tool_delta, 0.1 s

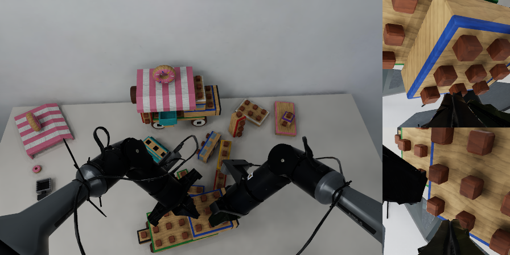R 54 656 175, -58 77 -27, 70 64 32, 0. L 6 653 190, 59 77 -26, 69 -31 65, 0. Camera 800, 0 84 54, 100 0 0

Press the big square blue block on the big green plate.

R499500502500501500500 L500500500
